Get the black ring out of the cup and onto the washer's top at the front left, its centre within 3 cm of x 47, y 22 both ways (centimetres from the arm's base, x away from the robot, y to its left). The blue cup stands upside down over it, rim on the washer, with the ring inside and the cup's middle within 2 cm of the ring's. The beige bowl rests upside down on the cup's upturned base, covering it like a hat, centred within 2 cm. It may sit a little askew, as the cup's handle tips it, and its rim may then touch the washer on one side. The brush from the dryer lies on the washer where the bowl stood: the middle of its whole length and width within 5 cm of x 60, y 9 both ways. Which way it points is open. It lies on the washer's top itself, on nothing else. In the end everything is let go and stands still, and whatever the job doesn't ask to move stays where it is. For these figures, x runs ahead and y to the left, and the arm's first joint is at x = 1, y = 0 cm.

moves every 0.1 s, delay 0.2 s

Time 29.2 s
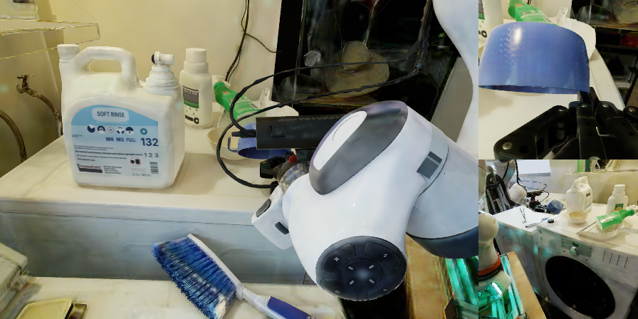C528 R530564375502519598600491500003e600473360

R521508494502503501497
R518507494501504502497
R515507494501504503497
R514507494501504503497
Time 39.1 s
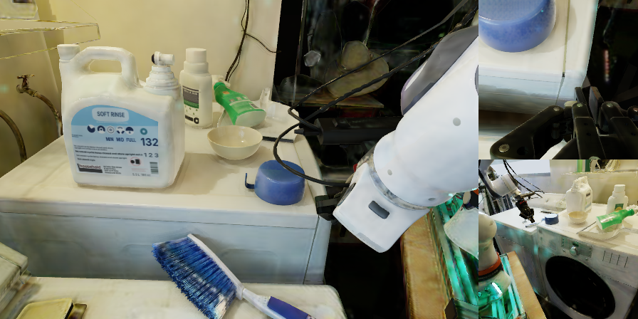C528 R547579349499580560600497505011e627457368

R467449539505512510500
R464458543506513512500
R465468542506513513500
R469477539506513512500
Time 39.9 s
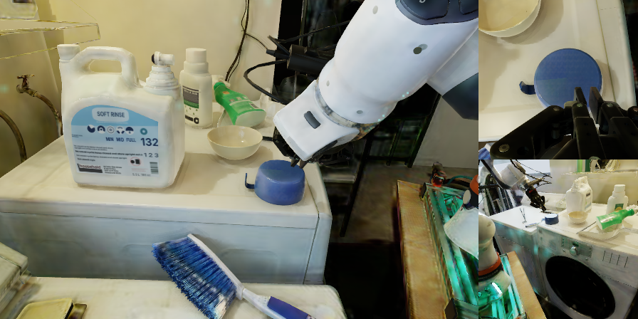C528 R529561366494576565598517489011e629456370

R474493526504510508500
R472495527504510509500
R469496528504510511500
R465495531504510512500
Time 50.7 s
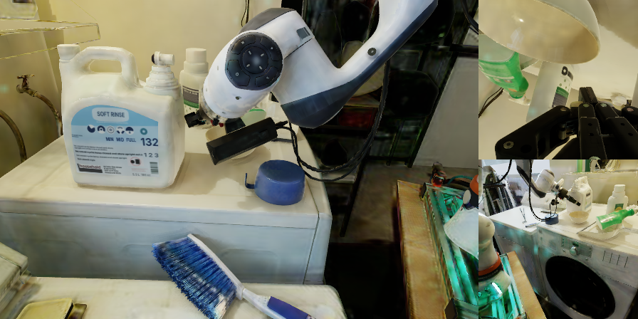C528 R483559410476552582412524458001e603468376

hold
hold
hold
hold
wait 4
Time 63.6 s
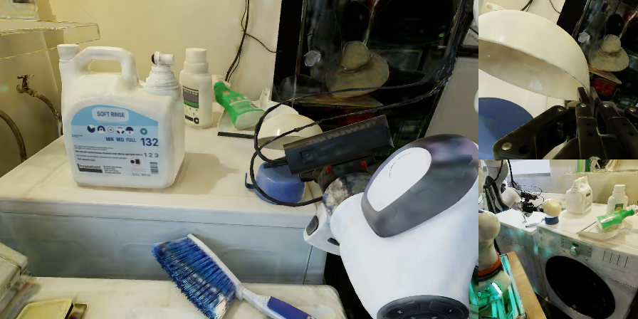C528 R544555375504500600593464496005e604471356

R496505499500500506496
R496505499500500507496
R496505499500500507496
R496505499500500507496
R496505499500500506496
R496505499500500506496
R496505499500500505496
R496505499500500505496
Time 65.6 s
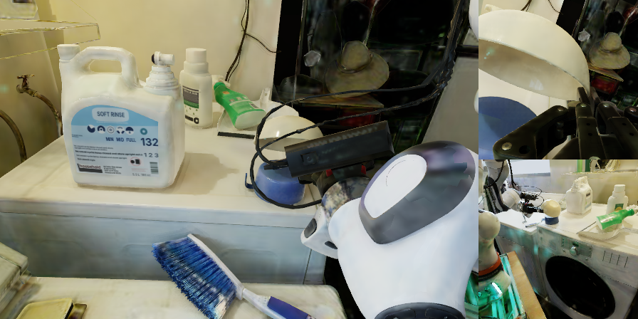C528 R544557374505500600594467496005e602473356

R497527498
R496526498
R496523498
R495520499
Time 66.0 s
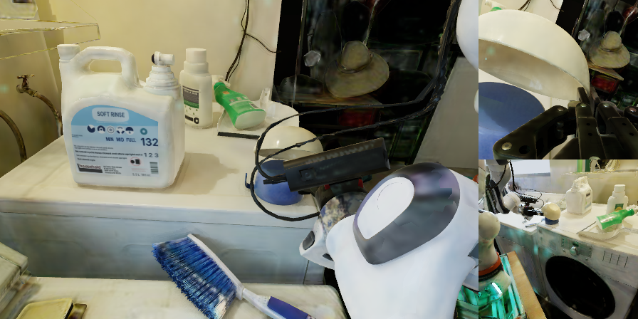C528 R544563374505499600594467495005e599476354

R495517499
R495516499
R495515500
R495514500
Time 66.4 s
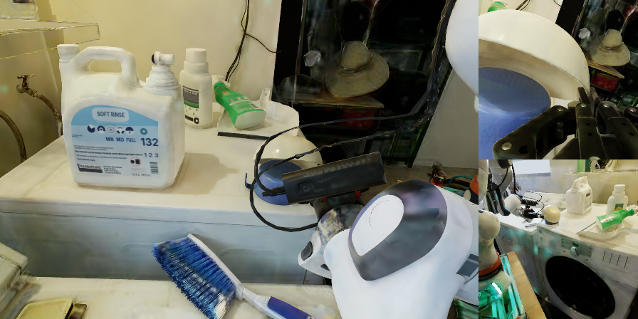C528 R544567374505499600594467495005e597478354

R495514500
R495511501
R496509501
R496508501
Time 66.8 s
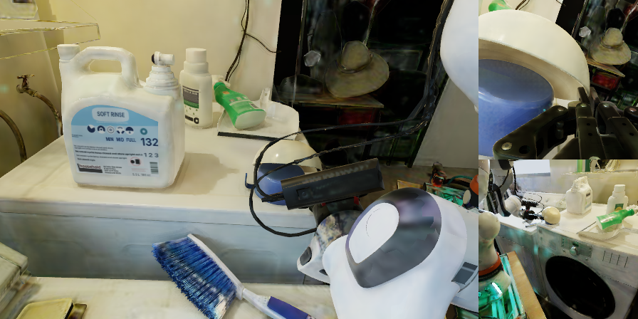C528 R544569374505499600594467495005e596479353

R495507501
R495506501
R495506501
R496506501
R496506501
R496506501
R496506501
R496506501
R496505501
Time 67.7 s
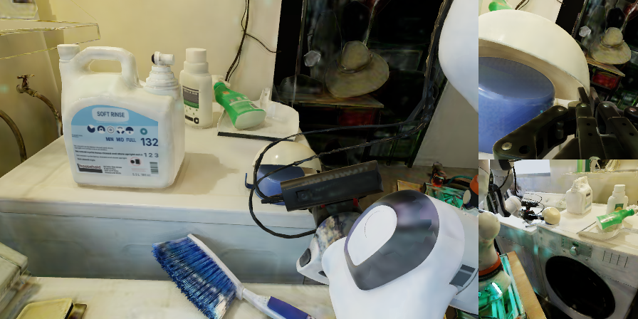C528 R544570373505499600594467495005e595480353

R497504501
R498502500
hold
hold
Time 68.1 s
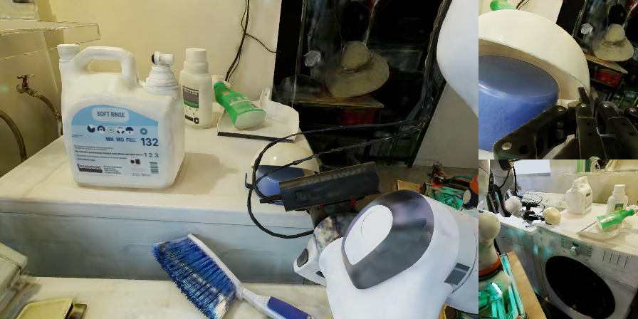C528 R543571374505500600595469495005e595480353

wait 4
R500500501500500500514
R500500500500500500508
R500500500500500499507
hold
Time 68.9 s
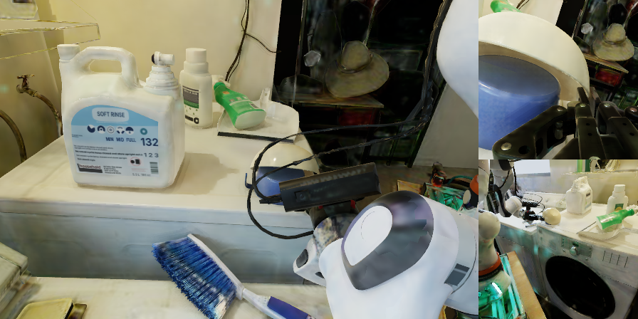C528 R543572374505500600595469496015e595480353

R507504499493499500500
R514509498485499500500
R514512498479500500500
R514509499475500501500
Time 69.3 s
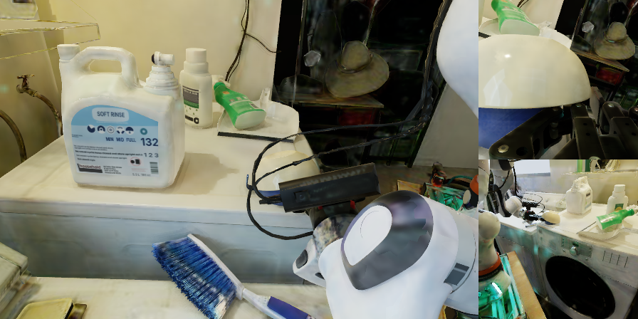C528 R543573373505503600595469497013e596479353

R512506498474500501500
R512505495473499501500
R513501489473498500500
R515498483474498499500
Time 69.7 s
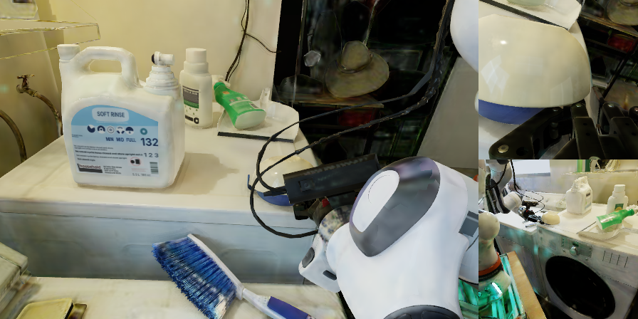C528 R544579370505526596596472502013e601473357

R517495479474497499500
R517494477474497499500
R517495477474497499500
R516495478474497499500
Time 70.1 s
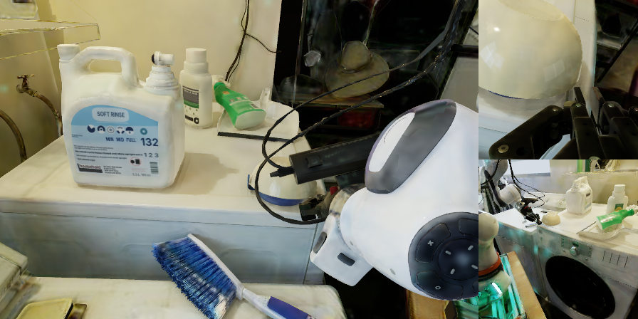C528 R546580363505551586596475509013e610465362

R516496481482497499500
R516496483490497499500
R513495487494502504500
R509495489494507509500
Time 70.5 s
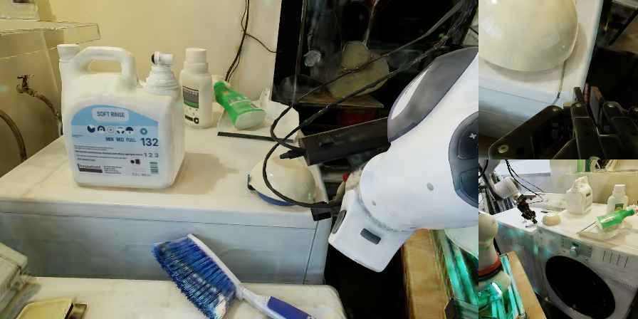C528 R548580355504569572597479515013e620460365

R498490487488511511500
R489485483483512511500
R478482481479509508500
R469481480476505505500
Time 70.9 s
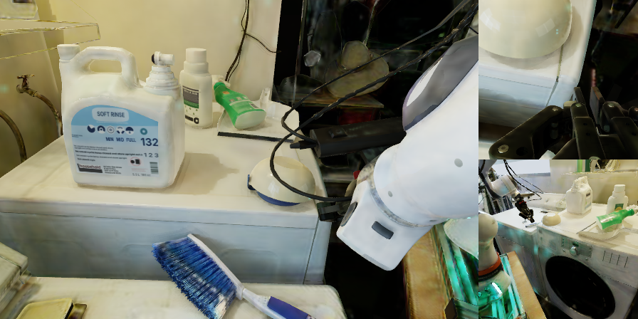C528 R548579349503575566599488509013e623458366

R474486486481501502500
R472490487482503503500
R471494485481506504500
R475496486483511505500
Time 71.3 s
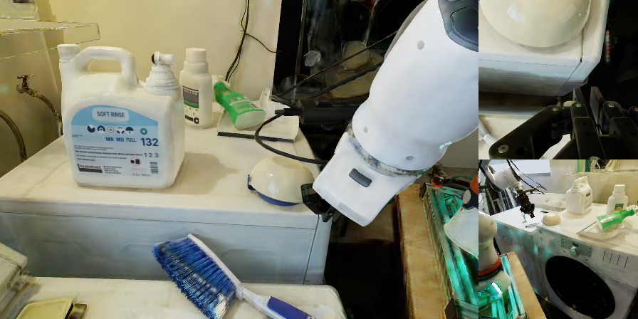C528 R539574342502589546600497502013e626457368

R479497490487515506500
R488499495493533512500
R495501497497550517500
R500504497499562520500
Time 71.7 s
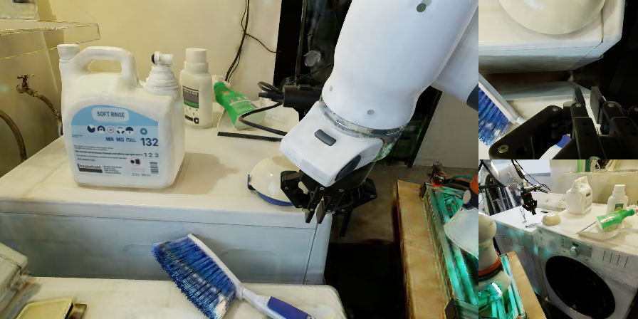C528 R532572338501594533599503488013e626457369

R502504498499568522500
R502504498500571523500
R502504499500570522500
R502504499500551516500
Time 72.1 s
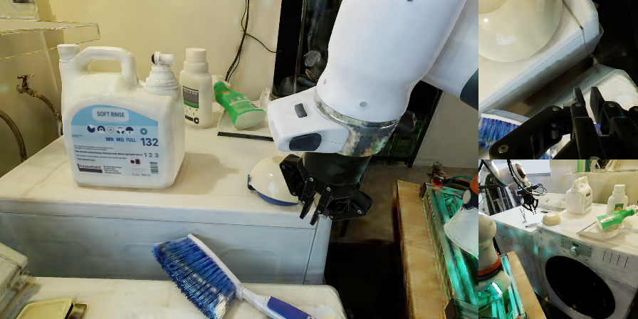C528 R531572338501595531572521434013e626457369

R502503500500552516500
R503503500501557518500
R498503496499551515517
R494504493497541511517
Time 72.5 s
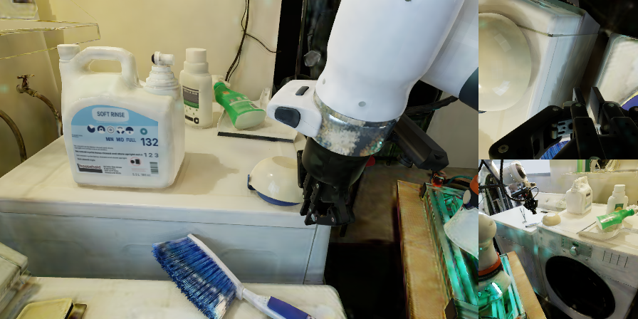C528 R531572338500595531516530406013e626457369

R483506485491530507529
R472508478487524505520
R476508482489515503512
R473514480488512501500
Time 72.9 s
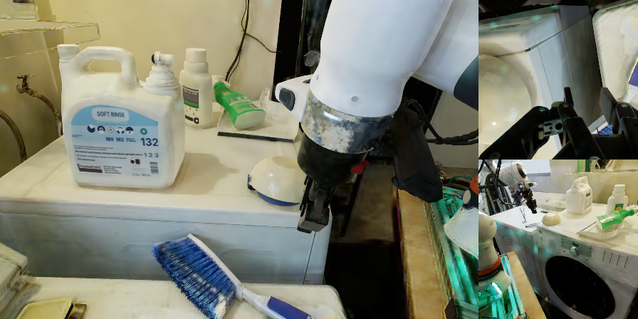C528 R527572334500597524468523408042e623458369

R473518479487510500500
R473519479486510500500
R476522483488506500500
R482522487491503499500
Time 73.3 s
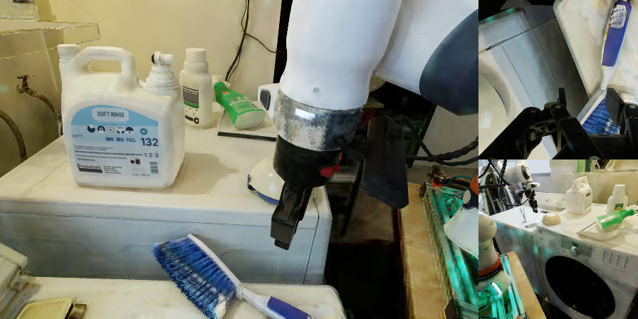C528 R520574329499599513458512410045e618460369

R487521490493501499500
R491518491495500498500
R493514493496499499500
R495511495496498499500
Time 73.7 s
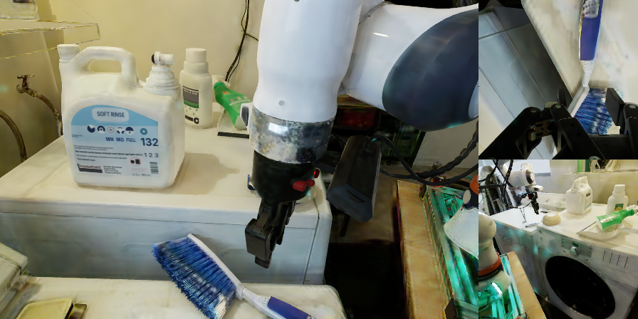C528 R514580325499600504453503412045e612462369

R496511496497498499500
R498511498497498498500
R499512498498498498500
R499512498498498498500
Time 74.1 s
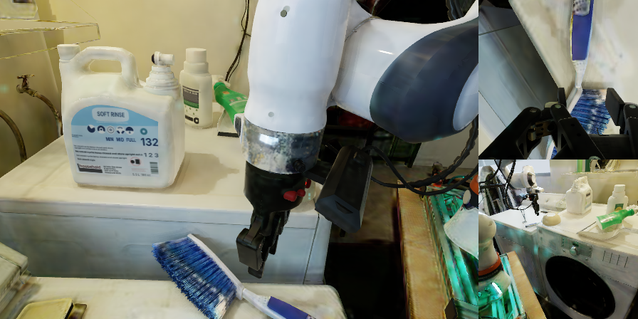C528 R512582323499600502452501412045e609464369

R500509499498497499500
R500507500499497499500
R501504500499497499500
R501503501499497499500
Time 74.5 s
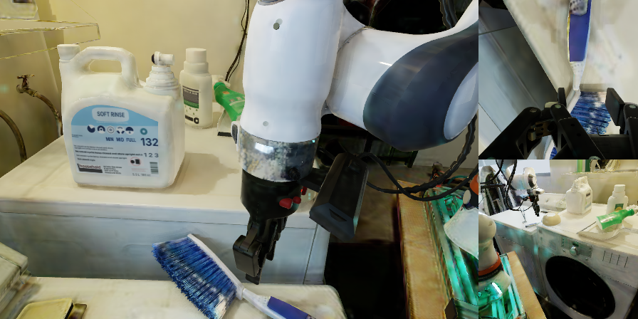C528 R511585322499600501452500412045e608465369

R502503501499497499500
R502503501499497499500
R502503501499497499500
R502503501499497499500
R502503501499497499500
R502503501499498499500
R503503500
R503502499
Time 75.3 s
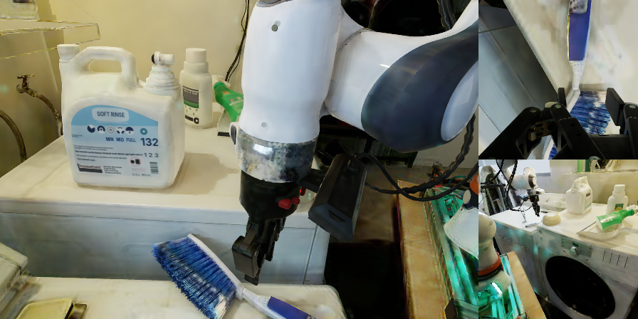C528 R511585323499600501453500412045e607465369

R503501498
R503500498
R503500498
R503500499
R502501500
